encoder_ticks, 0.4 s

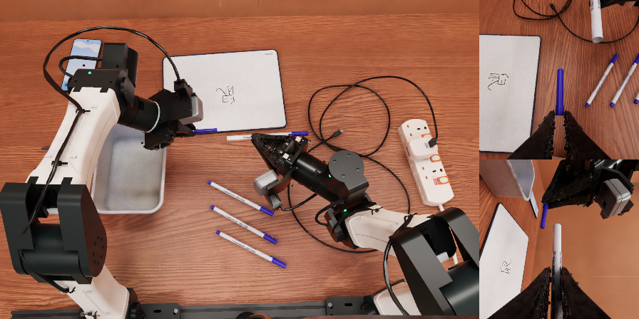R joints 24 92 22 66 -31 -89, 322 -19 175, 60 80 -5, 7 1 100, 8. L joints -4 105 83 -61 41 81, 356 115 156, 5 -66 -75, -100 -6 -2, 7. Camera 7 24 905, 35 -1 -93, -3 -100 0
2322,3091,2294,2797,1699,1038,8,2005,3245,2994,1353,2512,2971,7

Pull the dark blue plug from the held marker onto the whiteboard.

2322,3091,2294,2797,1699,1038,0,1966,3414,3084,1442,2527,2930,1
